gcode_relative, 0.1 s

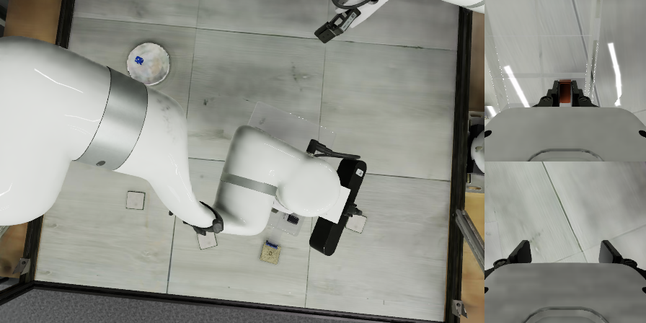R 227 -133 86, -9 42 -90, 88 -39 -27, 89. L -118 -72 24, 0 1 -100, 95 -30 0, 15. Camera -123 13 708, 7 1 -100, 10 -100 0

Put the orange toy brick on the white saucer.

T2 G91 G1 X4.5 Y6.3 Z9.3 A0.0 B0.0 C0.0 S4.7
